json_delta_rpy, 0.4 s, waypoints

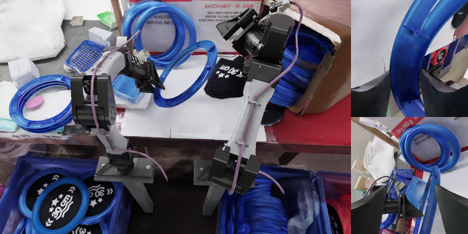R 299 -158 415, 93 37 -7, 20 -64 -74, 72. L 285 76 152, 25 -65 -72, 3 -74 67, 39. Camera -308 -41 867, 54 5 -84, 5 -100 -3

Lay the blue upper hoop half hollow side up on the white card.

{"right": {"position": {"x": 8.9, "y": -37.1, "z": 3.1}, "rotation": {"roll": -4.3, "pitch": 0.0, "yaw": -11.3}, "grip": 0.84}, "left": {"position": {"x": -23.0, "y": 15.1, "z": -34.5}, "rotation": {"roll": 20.6, "pitch": -2.1, "yaw": 11.7}, "grip": 0.00}}
